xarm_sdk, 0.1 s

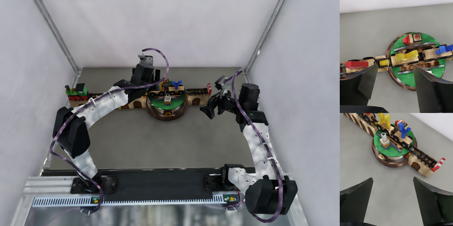R 293 -214 249, 66 67 -34, 72 -70 1, 83. L 438 56 221, 86 -13 -50, -13 -99 3, 70. Camera -184 -23 902, 54 -2 -84, -2 -100 2
right.set_servo_cartesian([293.5, -214.0, 249.4, 178.7, -70.0, 47.1])
right.set_gripper_position(838)
left.set_servo_cartesian([438.0, 55.5, 220.9, 177.1, -59.9, -5.1])
left.set_gripper_position(705)

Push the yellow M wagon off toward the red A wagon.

right.set_gripper_position(848)
left.set_servo_cartesian([437.7, 42.6, 214.3, 178.4, -57.2, -6.2])
left.set_gripper_position(702)
